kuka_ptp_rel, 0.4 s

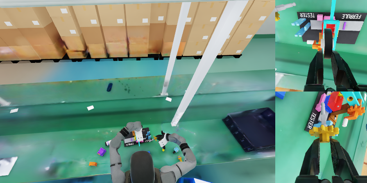R joints -43 -75 50 18 2 -46 34, 289 -159 122, 31 68 -67, 65 37 67, 15. L joints -106 29 -79 34 -1 -35 -84, 319 1 199, 13 -7 -99, -11 99 -8, 12. Camera -47 25 1129, 66 -4 -75, -7 -100 -1

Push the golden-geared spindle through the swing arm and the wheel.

R: PTP_REL {A1 8.35, A2 4.12, A3 -5.30, A4 2.13, A5 -9.87, A6 -4.47, A7 -22.17}
R: GRIP(0.0)
L: PTP_REL {A1 -2.66, A2 -0.56, A3 -8.25, A4 -0.15, A5 -1.90, A6 0.70, A7 5.56}
L: GRIP(0.0)
